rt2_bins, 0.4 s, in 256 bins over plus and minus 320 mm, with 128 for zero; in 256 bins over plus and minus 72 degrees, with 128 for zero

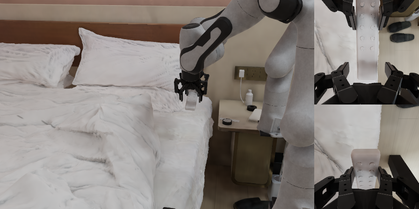R 378 -186 266, 0 35 -94, -100 0 0, 41. L 378 -96 266, 0 -27 -96, -100 -1 0, 68. Camera 238 1247 734, 20 -92 -34, -98 -21 0

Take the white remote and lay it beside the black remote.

0 128 128 128 128 128 128 251 128 126 123 128 128 128 51
